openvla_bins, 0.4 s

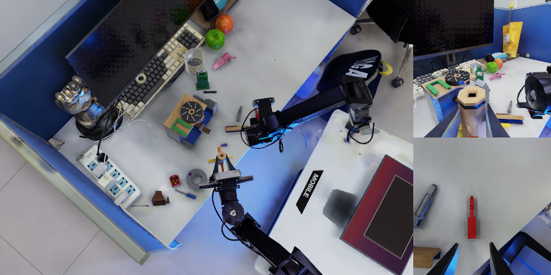R 204 -59 1362, -7 -24 97, 99 -15 3, 33. L 48 67 1147, -17 -95 25, 99 -15 7, 26. Camera 1332, 0 -27 -96

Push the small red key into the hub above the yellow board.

128 125 139 128 127 128 95 128 128 128 128 128 128 35
